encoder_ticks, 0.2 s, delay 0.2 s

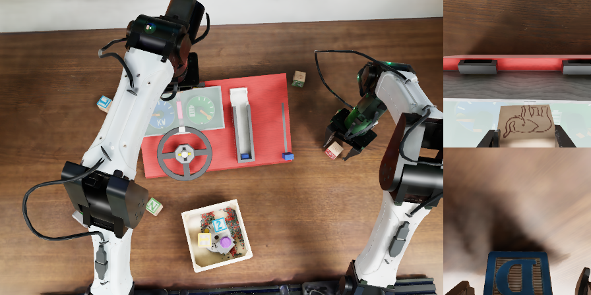R joints -11 129 96 -76 -14 37, 346 -277 25, -27 29 -92, -74 -67 1, 55. L joints -21 124 133 -84 -11 -23, 450 114 209, 29 10 -95, 11 -99 -7, 29. Camera 34 36 895, 36 -2 -93, -4 -100 1
1925,3518,3137,1178,1892,2473,55,1805,3464,3566,1094,1919,1787,29

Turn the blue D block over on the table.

1927,3505,3129,1185,1893,2478,56,1903,3403,3485,1085,1948,1872,0
